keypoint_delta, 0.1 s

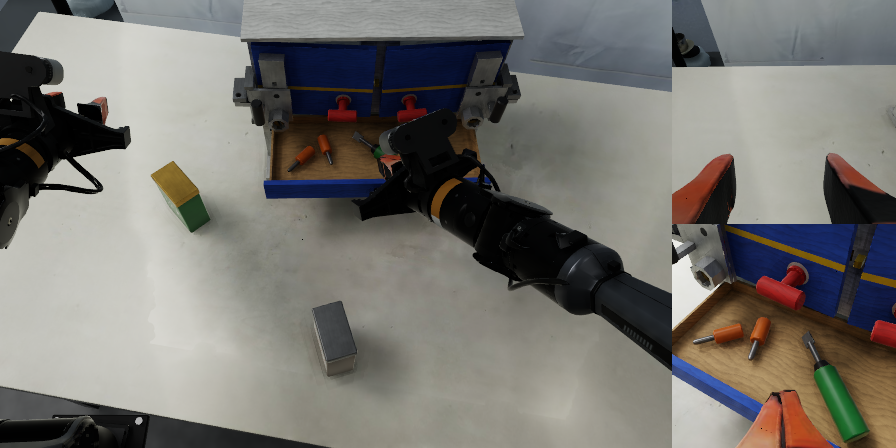R 67 527 368, -44 54 72, 87 6 49, 0. L -310 469 414, 0 46 89, 99 10 -6, 46. Camera 704, 1 88 47, 100 -1 0

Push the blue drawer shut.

R471528469549541491553541483 L500500500
